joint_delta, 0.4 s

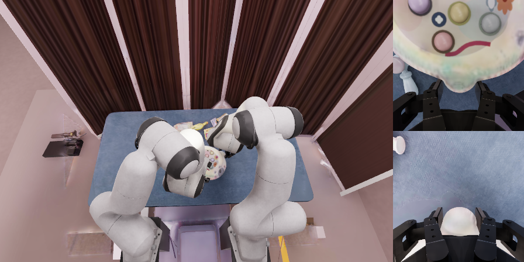R joints 2 34 7 -139 26 169 -4, 439 -186 127, -7 14 -99, -87 -50 -1, 46. L joints -40 35 -12 -152 -33 197 -32, 285 -31 127, 13 -8 -99, -51 -86 1, 46. Camera -108 3 1327, 51 -2 -86, -3 -100 1

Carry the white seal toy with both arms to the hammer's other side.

R511493508490503492510461 L527499495486524519518461
